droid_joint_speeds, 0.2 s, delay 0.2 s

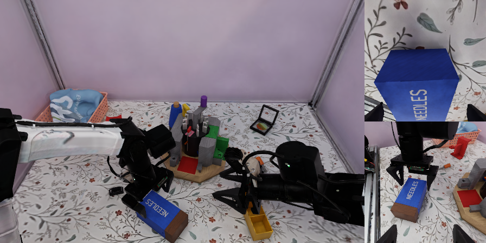R joints 57 66 34 7 -14 -4, 171 -74 186, 31 86 -39, 94 -34 -1, 61. L joints -51 107 76 -55 12 -106, 196 98 68, -10 -20 -97, 81 -59 4, 94. Camera -171 12 679, 76 2 -65, 2 -100 0

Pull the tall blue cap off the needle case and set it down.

[0.00, 0.00, 0.00, 0.00, 0.00, 0.00, 0.35, 0.00, -0.02, 0.00, 0.00, 0.01, -0.01, 0.00]
